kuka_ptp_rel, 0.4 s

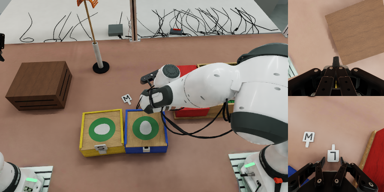R joints -85 -40 141 -125 60 167 -19, 409 -78 23, 30 15 -94, 46 -89 1, 62. L joints -12 -30 11 -135 10 107 -75, 405 543 372, 4 8 -100, 94 -35 0, 0. Camera -195 7 869, 60 -4 -80, -7 -100 0

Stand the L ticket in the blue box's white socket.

R: PTP_REL {A1 -0.24, A2 -0.24, A3 0.27, A4 0.19, A5 0.23, A6 0.11, A7 -0.20}
R: GRIP(62.0)
L: GRIP(0.2)
